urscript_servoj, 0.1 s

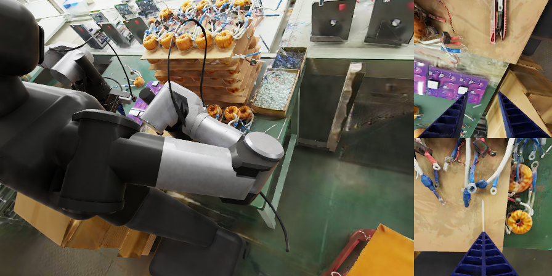R joints -29 -52 45 -146 -46 106 -17, 195 -172 108, 13 1 -99, 8 -100 0, 1. L joints -84 77 -81 -141 88 79 74, 202 204 184, -9 4 -100, -93 -35 7, 51. Camera -40 -526 746, 36 47 -81, 39 -86 -33
servoj([-0.5020, -0.9085, 0.7839, -2.5407, -0.8096, 1.8423, -0.2961]) # right
rq_move(252) # right
servoj([-1.4705, 1.3460, -1.4103, -2.4616, 1.5426, 1.3772, 1.2940]) # left
rq_move(129) # left

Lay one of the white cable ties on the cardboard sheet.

servoj([-0.4945, -0.9069, 0.7988, -2.5296, -0.7873, 1.8281, -0.3026]) # right
rq_move(255) # right
rq_move(128) # left
